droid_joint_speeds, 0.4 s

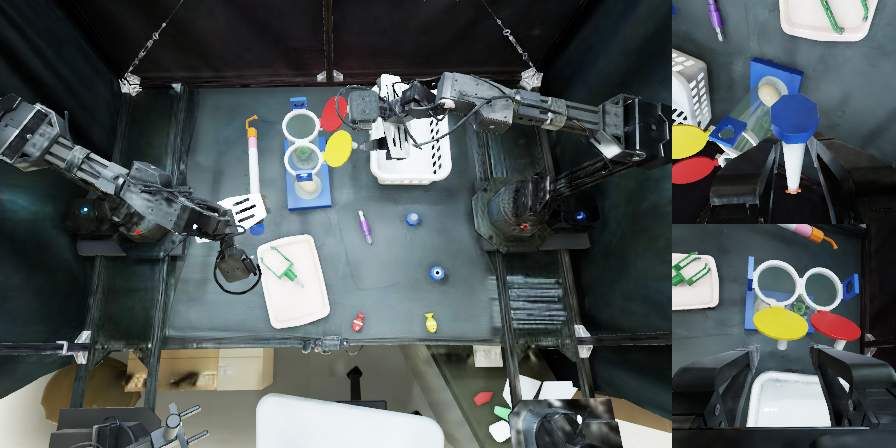R joints -12 -14 9 -2 58 -20, 85 -67 307, 14 57 -81, 97 9 23, 45. L joints -27 -13 16 22 79 43, -64 152 255, 27 -31 -91, -22 90 -37, 18. Camera -320 -10 1021, 29 0 -96, -1 -100 0

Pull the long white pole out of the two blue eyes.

[0.17, -0.04, 0.05, -0.22, -0.04, 0.21, 0.25, -0.01, 0.03, -0.12, 0.00, 0.03, -0.05, 1.00]
